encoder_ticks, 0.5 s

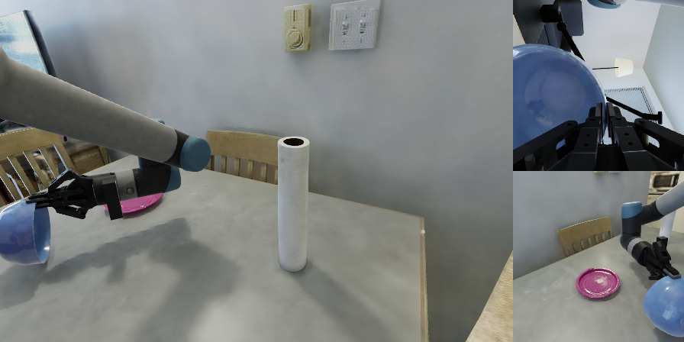R joints -187 -36 71 -29 -65 88, 458 186 153, -85 52 9, 8 -4 100, 5. Camera 295 -477 425, 77 47 -43, 49 -87 -6
-76,1640,2854,1716,1308,3047,5

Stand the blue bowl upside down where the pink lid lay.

-86,1742,2760,1815,1293,3002,0
